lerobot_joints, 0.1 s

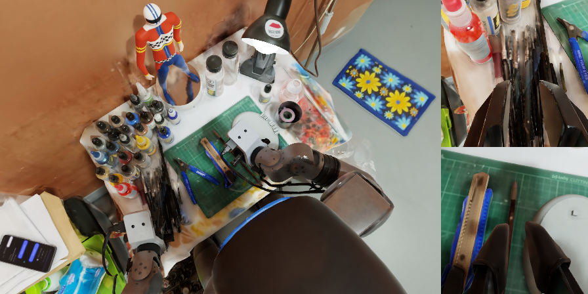R joints -2 -31 16 -42 59 60 -45, 227 -115 59, 69 12 -71, 18 -98 1, 15. L joints 15 60 -10 -41 -54 33 15, 205 145 81, 67 -32 -67, -42 -91 1, 23. Camera 98 25 739, 20 -15 -97, -60 -80 0
{"right_j1.pos": -2.4, "right_j2.pos": -30.5, "right_j3.pos": 16.1, "right_j4.pos": -41.6, "right_j5.pos": 58.8, "right_j6.pos": 59.7, "right_j7.pos": -45.4, "right_grip.pos": 18, "left_j1.pos": 14.5, "left_j2.pos": 59.9, "left_j3.pos": -10.4, "left_j4.pos": -41.3, "left_j5.pos": -54.1, "left_j6.pos": 33.2, "left_j7.pos": 15.3, "left_grip.pos": 29}

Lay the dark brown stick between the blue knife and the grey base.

{"right_j1.pos": 3.1, "right_j2.pos": -41.0, "right_j3.pos": 7.8, "right_j4.pos": -46.5, "right_j5.pos": 63.0, "right_j6.pos": 59.6, "right_j7.pos": -35.5, "right_grip.pos": 17, "left_j1.pos": 14.5, "left_j2.pos": 59.9, "left_j3.pos": -10.4, "left_j4.pos": -41.3, "left_j5.pos": -54.1, "left_j6.pos": 33.2, "left_j7.pos": 15.3, "left_grip.pos": 29}
